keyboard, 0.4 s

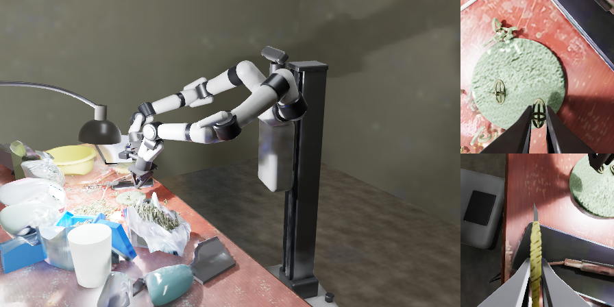R -352 739 1908, 32 81 -49, -85 1 -53, 10. L -351 770 1754, -30 93 21, 52 -3 86, 13. Base. Camera 824, 0 34 94, 100 0 0

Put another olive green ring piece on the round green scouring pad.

R> a2 r3 x10 L> a8 f16 w4 k3 q2 l3 x13
